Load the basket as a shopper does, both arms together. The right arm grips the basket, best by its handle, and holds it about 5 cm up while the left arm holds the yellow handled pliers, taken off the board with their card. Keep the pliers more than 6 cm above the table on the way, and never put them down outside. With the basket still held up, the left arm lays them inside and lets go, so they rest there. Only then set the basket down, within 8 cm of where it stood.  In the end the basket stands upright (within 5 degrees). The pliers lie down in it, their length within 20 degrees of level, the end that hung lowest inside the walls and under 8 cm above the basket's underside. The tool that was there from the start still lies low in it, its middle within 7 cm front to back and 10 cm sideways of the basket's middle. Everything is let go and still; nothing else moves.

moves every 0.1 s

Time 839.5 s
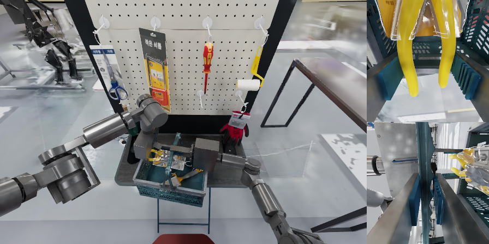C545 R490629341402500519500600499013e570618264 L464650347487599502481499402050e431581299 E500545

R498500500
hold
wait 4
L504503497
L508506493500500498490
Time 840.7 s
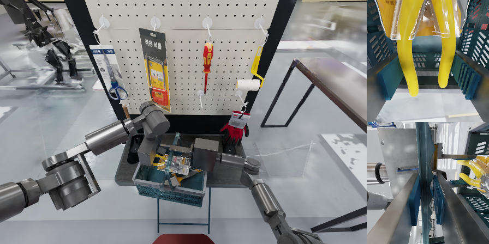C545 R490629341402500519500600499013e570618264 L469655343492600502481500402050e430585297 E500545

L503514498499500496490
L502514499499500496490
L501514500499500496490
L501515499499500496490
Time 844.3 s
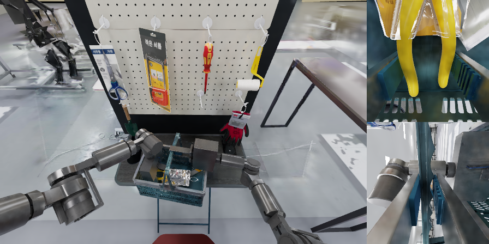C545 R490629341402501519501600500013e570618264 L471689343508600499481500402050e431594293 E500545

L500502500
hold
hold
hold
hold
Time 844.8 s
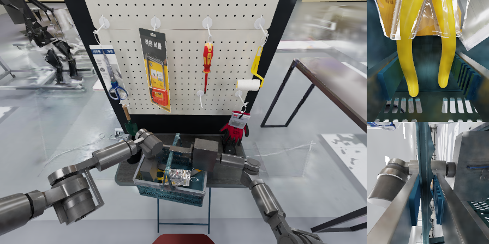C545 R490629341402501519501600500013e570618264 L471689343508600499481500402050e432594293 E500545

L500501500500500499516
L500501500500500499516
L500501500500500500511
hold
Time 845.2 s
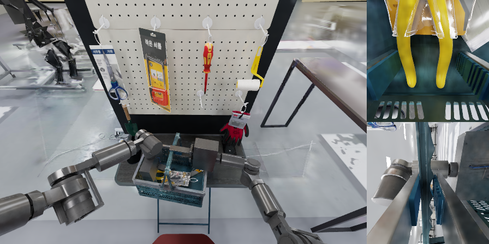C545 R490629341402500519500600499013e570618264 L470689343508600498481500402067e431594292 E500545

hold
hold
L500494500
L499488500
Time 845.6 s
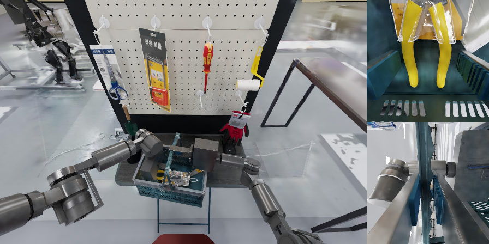C545 R490629341402500519500600499013e570618264 L472687343509600499481501402067e430594292 E500545

L498487500
L498487500500500499500
L499487499
L498487500
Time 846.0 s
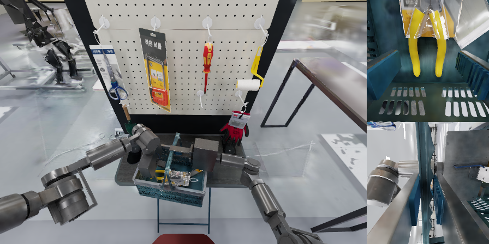C545 R490629341402500519500600499013e570618264 L471682344510599499481501402067e427595293 E500545

L498486500
L499487500499500499500
L499487500
L499486500
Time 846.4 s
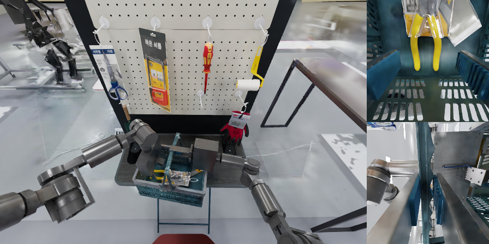C545 R490629341402500519500600499013e570618264 L471676343511599498481500402067e424595293 E500545

L498487500500501499500
L498487500
L498487500
L499486501500500499500
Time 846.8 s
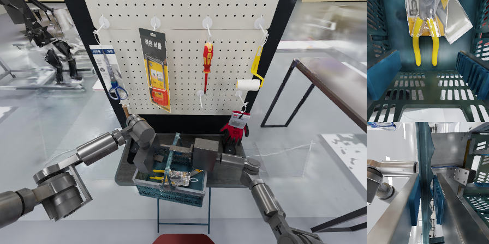C545 R490629341402500519500600499013e570618264 L470670343512599498480501402067e422594294 E500545

L499486501
L499487500
L498487500500500498500
L497487501499500497500
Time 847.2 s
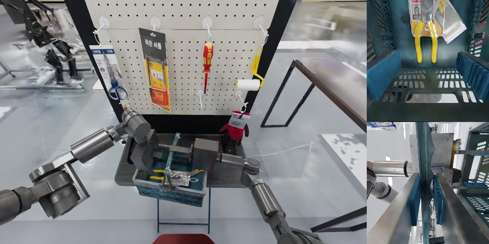C545 R490629341402500519500600499013e570618264 L469664343514599498480501402067e419593295 E500545

L496487501499500497500
L497486501499500497500
L497486501499500497500
L497486501500500497500
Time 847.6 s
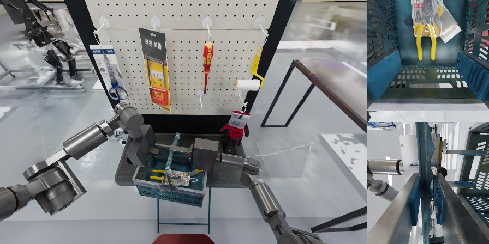C545 R490629341402500519500600499013e570618264 L468658343519598497480501402067e416592296 E500545

L496487501500500497500
L497488501499500497500
L497488501
L497488501500500498500
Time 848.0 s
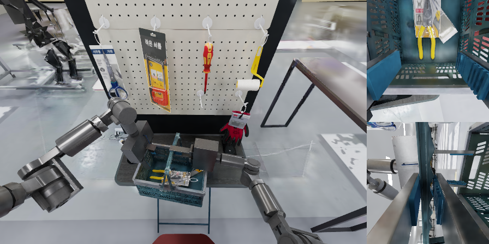C545 R490629341402500519500600499013e570618264 L467653344522597496480501402067e414591296 E500545

L499493500
hold
hold
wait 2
R504502504500502499490 L498500500
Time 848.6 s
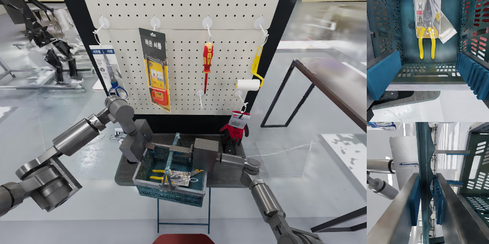C545 R490629341402500520500600499013e570618264 L466651344523597496480501402067e413591296 E500545

R508503508500503500490 L497499500
R510503510500504500490 L497498499
R511503510499504500490 L496498499
R511504510500504500490 L496499499
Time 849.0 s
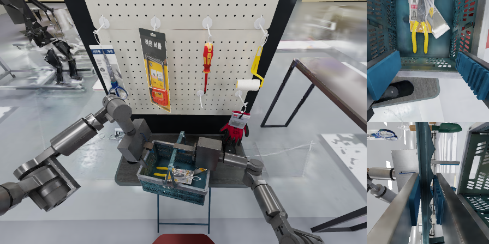C545 R494630345403501524500600499013e571619263 L465650344523597497480501402067e412591296 E500545

R511504510500504500490 L497499499
R510504509500504500490 L497498499
R510504509500503500490 L497498499
R510504509500503500490e509503501 L496499499
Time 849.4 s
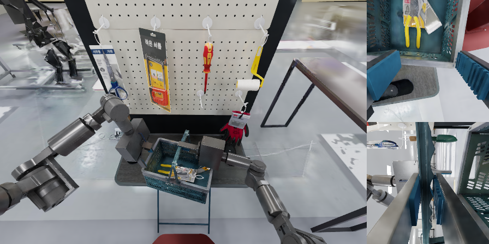C545 R498632349405501530500600499013e573619264 L464650343523597497480501402067e410591296 E500545

R511504510500504500490e509503500 L496498499
R511504510500504500490 L496498499
R510504509500504500490 L496498499
R510504509500504500490 L496498499
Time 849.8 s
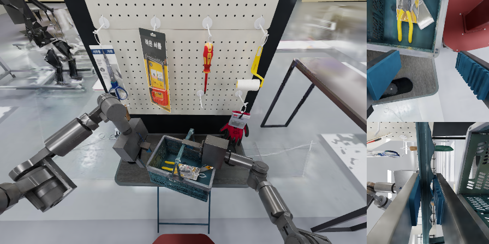C545 R502634353406501535500600499013e575620264 L462649343523597497480501402067e409592296 E500545

R510504509500504500490 L497498499
R510504509500503500490 L497499499
R509503508500503500490 L497499499
R507502506 L498499499
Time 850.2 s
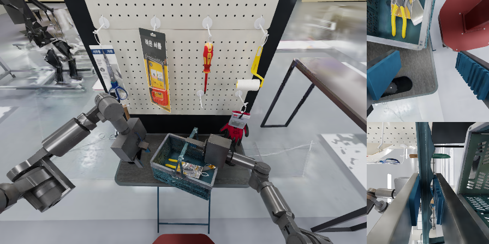C545 R506635357408501540501600499013e577620264 L461648342523597497480501402067e408592295 E500545

R505503505500502500490 L497499499
R506504505 L496498499
R506504505500502500490 L495498499
R504503504 L497499500
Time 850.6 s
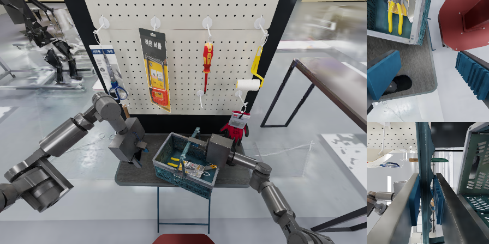C545 R508637359409501542501600499013e577620265 L459647342523597497480501402067e406592295 E500545

R502504502 L497498499
R502504502499501500490 L496497499
R503505503 L495498499
R503505502 L495498499
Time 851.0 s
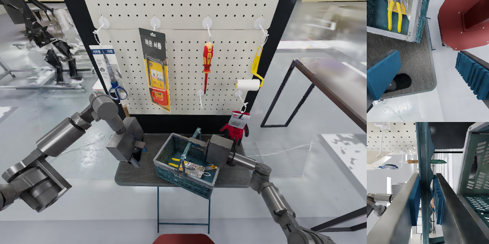C545 R509639360410501543501600499013e578620265 L458646341523597497480501402067e405592295 E500545

R503504502500501500490 L496498499
R502503502 L496498499
R502503502 L497499499
R502503502 L497499499
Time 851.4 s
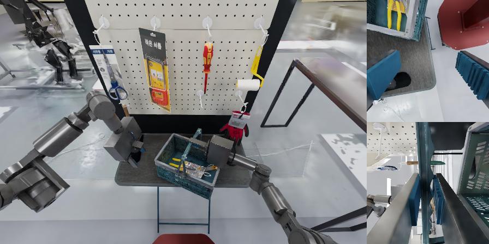C545 R510640360410501544501600498013e578619266 L456645341523597497480501402067e404592295 E500545

R502503502500501500490 L497499499
R502503501 L497499499
R501503501 L497498499
R501503501 L497498499
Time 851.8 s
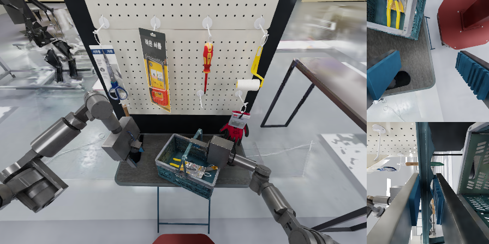C545 R510641361410501544501600499013e579619266 L455645340523597496480501402067e403592294 E500545

R502503501500501500490e505502500 L497499499
R502503502 L498499500
R502503502 L497499500
R502503501 L497499499
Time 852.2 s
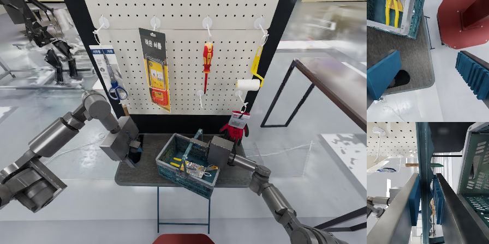C545 R511642361411501545501600499013e580619267 L454644340523597496480501402067e402592294 E500545

R502503501 L498499499
hold
hold
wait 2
R500500500500501500533
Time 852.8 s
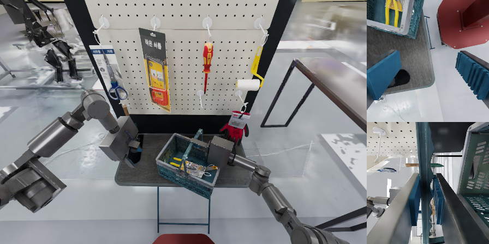C545 R511642362411501545500600499020e580619267 L453644340523597496480501402067e402592294 E500545

R500500500500501500533
R500501500500500500518
hold
hold
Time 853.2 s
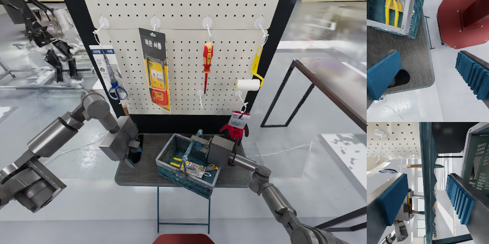C545 R512642362411501546500600499045e580619267 L453644340523597496480501402067e402592294 E500545

hold
R505500497
R510500494
R511500493
R511500494
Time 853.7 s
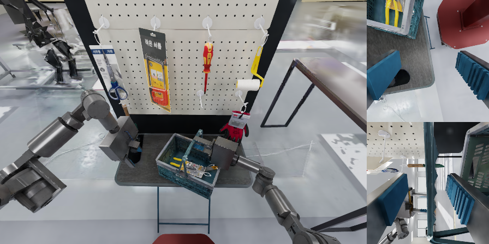C545 R515641360411500546500600499045e581621265 L453644340523597496480501402067e402592294 E500545

R510500495
R508500496
R507500496
R507500496
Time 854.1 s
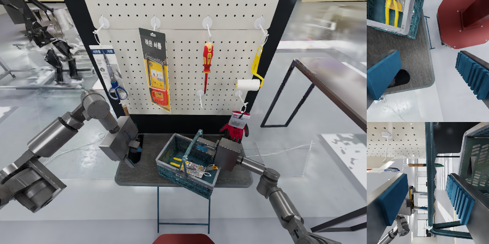C545 R518641358411500546500600499045e583622262 L453644340523597496480501402067e402592294 E500545

R504501498
R505497497
R509493495
R509492495
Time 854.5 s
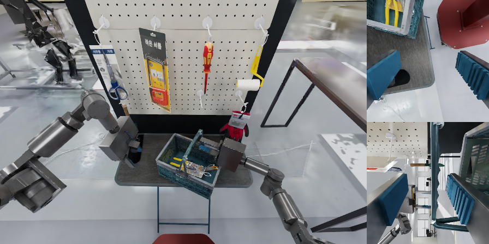C545 R521639357411500546499600499045e584623260 L453644340523597496480501402067e402592294 E500545

R508491495
R507493496
R503497498
hold
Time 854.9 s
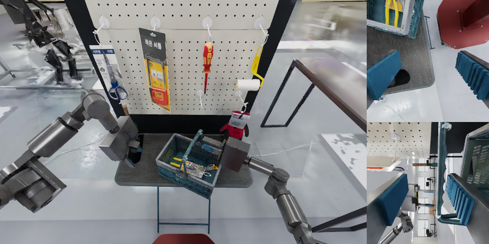C545 R524636356411500546499600499045e585624259 L453644340523597496480501402067e402592294 E500545

hold
hold
hold
hold
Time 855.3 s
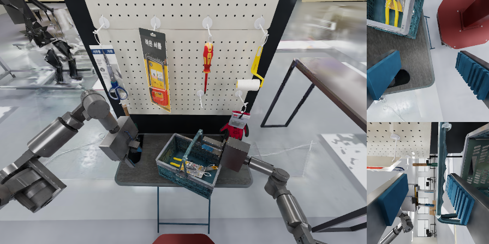C545 R524636356411500546499600499045e585624259 L453644340523597496480501402067e402592294 E500545

hold
hold
hold
hold
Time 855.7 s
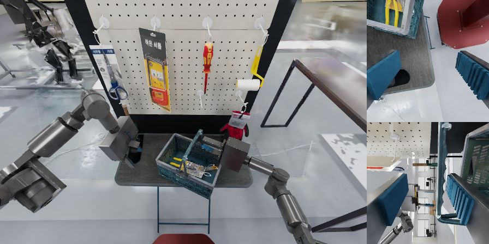C545 R524636356411500546499600499045e585624259 L453644340523597496480501402067e402592294 E500545

hold
hold
hold
hold
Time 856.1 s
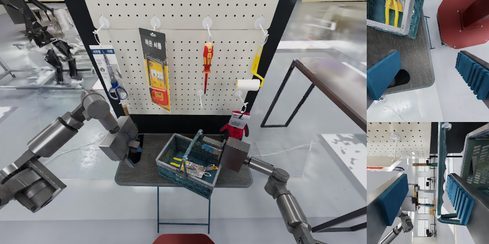C545 R524636356411500546499600499045e585624259 L453644340523597496480501402067e402592294 E500545

done
